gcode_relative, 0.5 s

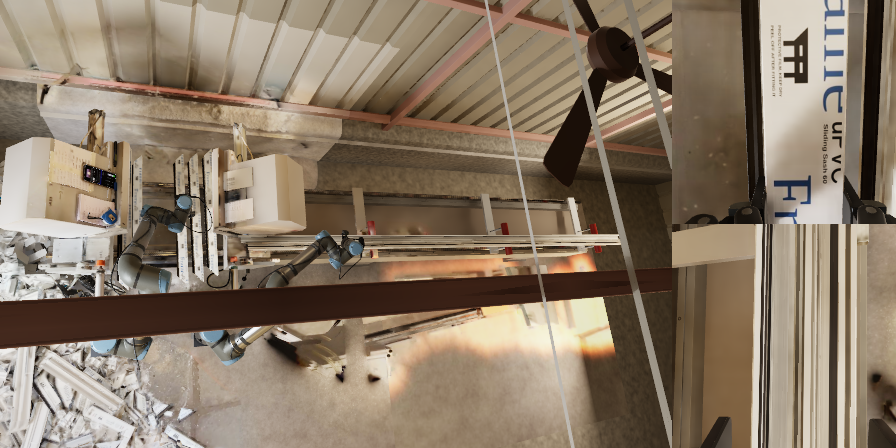R 465 -1026 345, 30 -17 -94, -95 0 -31, 87. L 664 -109 118, 0 0 -100, 4 -100 0, 46. Camera -2 -2 2652, 22 -39 -90, -9 -92 38

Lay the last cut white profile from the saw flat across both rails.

T1 G91 G1 X0.8 Y-4.2 Z-2.2 A0.0 B0.0 C0.0 S87.1
T2 G91 G1 X0.6 Y-0.2 Z-4.9 A0.0 B0.0 C0.0 S4.8
